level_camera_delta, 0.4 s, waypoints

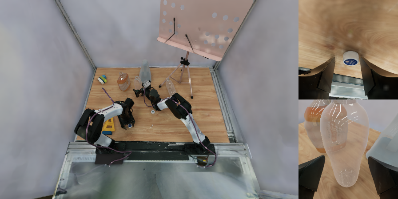R -114 877 618, -67 -9 74, 74 0 67, 90. L -181 950 310, -2 100 -2, 91 2 42, 51. Camera 964, -3 87 49, 100 3 0

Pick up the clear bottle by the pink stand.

R554460451499503499499 L503455504502500499501
